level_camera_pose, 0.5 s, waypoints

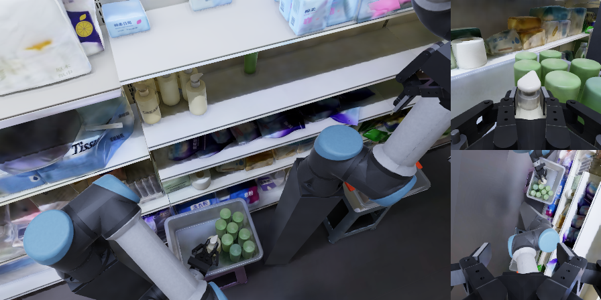R 270 337 236, -1 99 10, -58 -9 81, 85. L -61 1440 365, 40 26 88, 91 0 -42, 28. Camera 939, 0 85 52, 100 0 0
R567584309499599510442491581085 L485860341540526588591500458028

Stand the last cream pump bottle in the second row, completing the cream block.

R567584309499599510443491581085 L486824341485526595599500515000
